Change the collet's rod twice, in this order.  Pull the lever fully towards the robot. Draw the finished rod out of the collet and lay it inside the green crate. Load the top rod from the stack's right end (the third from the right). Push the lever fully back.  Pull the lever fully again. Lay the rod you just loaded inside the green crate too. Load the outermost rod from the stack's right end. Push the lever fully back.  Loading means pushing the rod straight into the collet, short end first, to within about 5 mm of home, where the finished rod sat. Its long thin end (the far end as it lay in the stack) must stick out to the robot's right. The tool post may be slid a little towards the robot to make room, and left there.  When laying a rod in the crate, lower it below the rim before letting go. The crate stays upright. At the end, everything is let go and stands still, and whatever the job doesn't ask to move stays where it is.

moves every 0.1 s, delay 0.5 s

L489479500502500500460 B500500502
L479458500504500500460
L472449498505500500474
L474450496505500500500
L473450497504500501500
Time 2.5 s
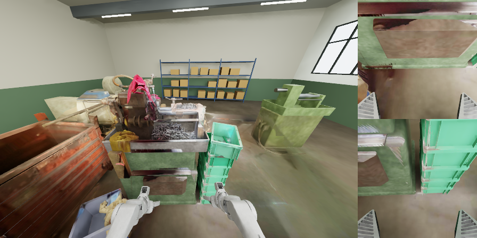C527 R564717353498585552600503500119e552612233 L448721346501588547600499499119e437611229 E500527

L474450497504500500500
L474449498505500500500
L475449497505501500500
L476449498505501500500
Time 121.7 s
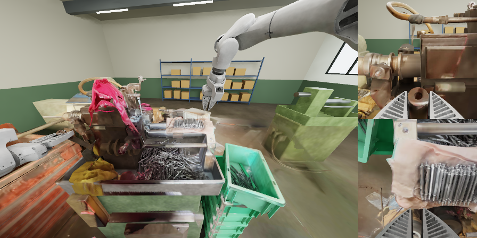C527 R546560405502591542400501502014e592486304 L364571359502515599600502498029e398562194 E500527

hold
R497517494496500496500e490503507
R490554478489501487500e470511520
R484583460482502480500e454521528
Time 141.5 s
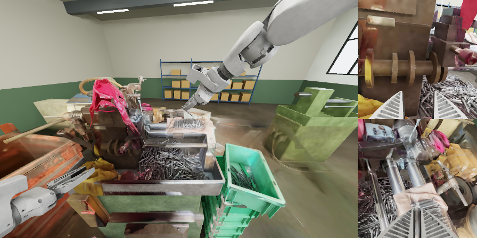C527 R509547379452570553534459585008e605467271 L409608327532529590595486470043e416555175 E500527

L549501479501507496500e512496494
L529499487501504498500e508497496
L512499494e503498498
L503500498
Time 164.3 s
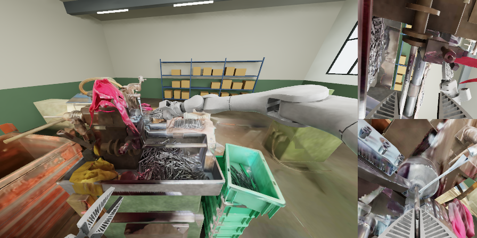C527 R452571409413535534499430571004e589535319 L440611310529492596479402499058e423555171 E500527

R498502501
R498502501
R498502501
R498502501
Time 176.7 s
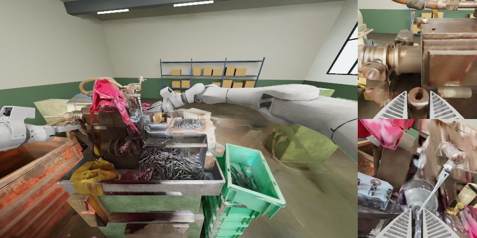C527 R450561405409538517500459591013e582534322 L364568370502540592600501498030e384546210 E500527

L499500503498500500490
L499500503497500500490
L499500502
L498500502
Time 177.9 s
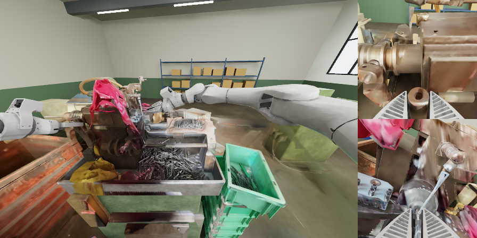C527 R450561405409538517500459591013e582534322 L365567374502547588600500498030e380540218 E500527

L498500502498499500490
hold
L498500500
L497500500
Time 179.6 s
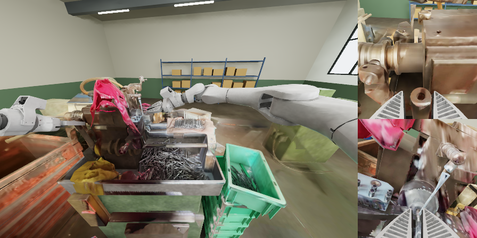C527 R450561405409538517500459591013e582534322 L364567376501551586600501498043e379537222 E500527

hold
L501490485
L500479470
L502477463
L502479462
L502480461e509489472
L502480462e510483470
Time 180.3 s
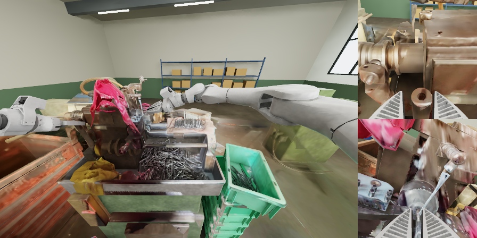C527 R450561405409538517500459591013e582534322 L364566374501550586600500499043e380538220 E500527

L501496477
L501505492
L502504499
L502502499
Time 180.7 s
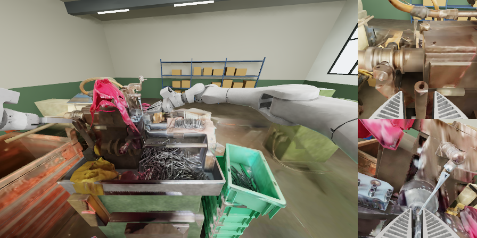C527 R450561405409538517500459591013e582534322 L364553359501549587600500498043e382538212 E500527

hold
hold
hold
hold
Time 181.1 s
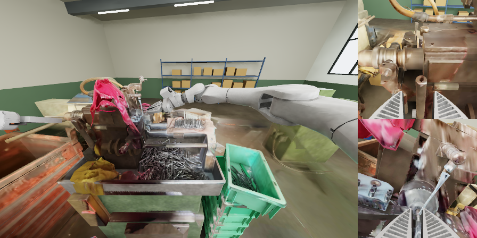C527 R450561405409538517500459591013e582534322 L363552353501550586600500499043e384535206 E500527

hold
hold
hold
hold
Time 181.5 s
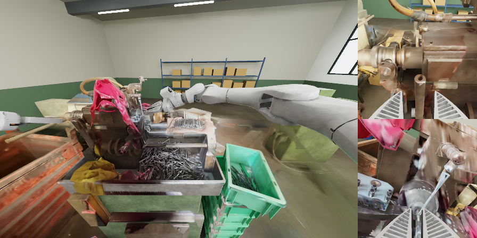C527 R450561405409538517500459591013e582534322 L364552353501551586600500498043e384535206 E500527

hold
hold
hold
hold
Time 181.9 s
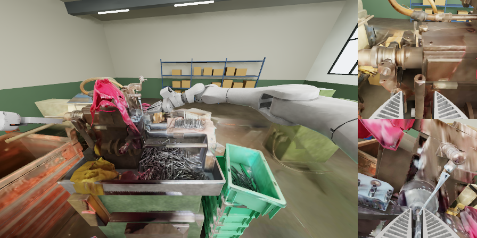C527 R450561405409538517500459591013e582534322 L364552353501551586600500498043e384535206 E500527

hold
hold
hold
hold
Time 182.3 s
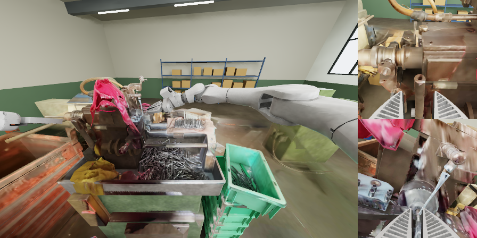C527 R450561405409538517500459591013e582534322 L364552353501551586600500498043e384535206 E500527

done
